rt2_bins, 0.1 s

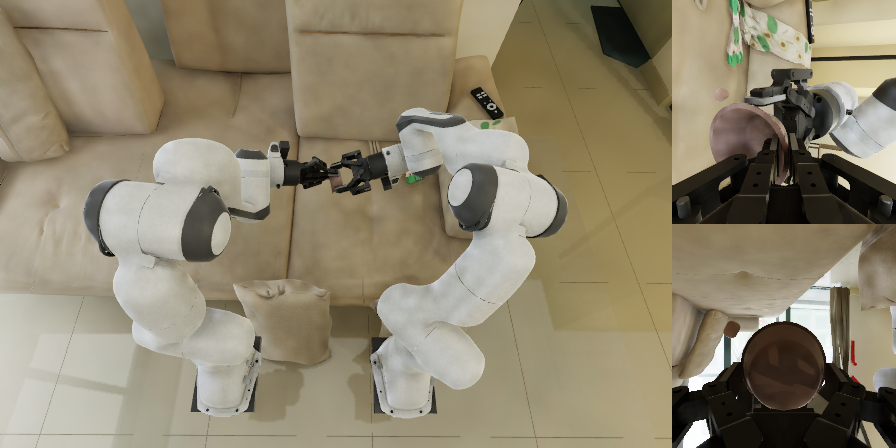R 487 -51 226, -20 95 -24, -98 -20 0, 72. L 484 -39 252, 20 -93 -30, 6 -30 95, 8. Camera -184 -37 1194, 47 -1 -88, 0 -100 2

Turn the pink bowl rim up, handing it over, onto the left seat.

0 128 128 128 128 128 128 158 128 128 128 128 128 128 255
